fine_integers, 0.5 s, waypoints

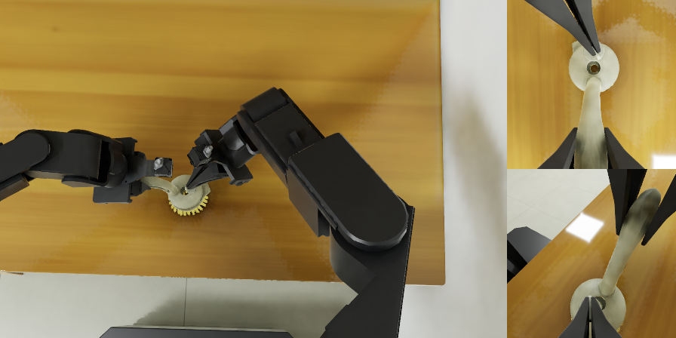R 453 -32 103, -47 71 -53, 84 55 -1, 1. L 450 49 125, 4 -36 -93, -100 1 -5, 21. Camera 243 -145 1019, 25 1 -97, 3 -100 0
45256,-3193,10310,-10438,-19179,-5697,145,45021,4883,12478,20232,-20517,4264,2086

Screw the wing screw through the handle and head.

46398,-1711,10165,-10478,-19352,-5623,0,45036,4884,12504,20234,-20518,4266,0
